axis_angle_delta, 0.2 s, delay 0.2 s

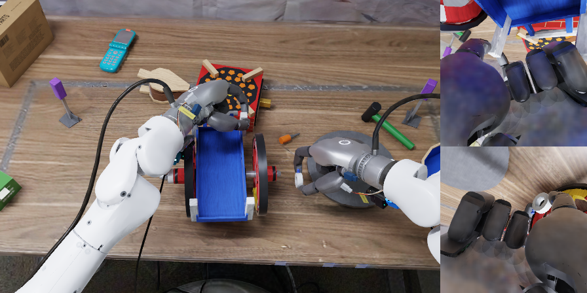R 433 -156 84, -2 33 -94, -100 -1 2, 27, tips -52 -142 238, -50 -180 238, -21 -141 139, -5 -146 136, 10 -155 126. L 543 -42 152, 9 -65 -76, 99 16 -2, 13, tips -42 152 224, -43 174 224, -19 147 133, 3 148 132, 18 156 121. Camera -6 14 848, 56 0 -83, 1 -100 1

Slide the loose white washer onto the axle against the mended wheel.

right position: 1.3 2.5 0.1; rotation: 0.33 -0.66 -0.68 3.0; gripper: 0.0; middle: 0.0 0.0 0.0
left position: 0.0 0.1 -0.2; rotation: 0.64 0.67 0.39 0.5; gripper: 0.0; thumb: 0.0 0.0 0.0; index: 0.0 0.0 0.0; middle: 0.0 0.0 0.0; ring: 0.0 0.0 0.0
